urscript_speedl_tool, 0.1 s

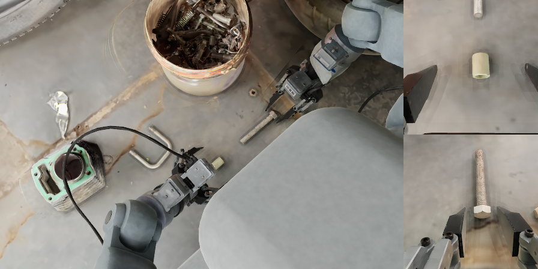R 158 1432 271, -53 70 -47, -66 0 75, 35. L 31 1431 161, 53 71 47, 66 0 -75, 89. Camera 1445, 0 99 16, 100 0 0

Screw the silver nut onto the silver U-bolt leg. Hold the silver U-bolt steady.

speedl(in_tool([0.000, 0.000, 0.000, 0.00, 0.00, 0.00]), a=5) # right
rq_move(166) # right
speedl(in_tool([0.000, 0.000, 0.000, 0.00, 0.00, 0.00]), a=5) # left
rq_move(24) # left
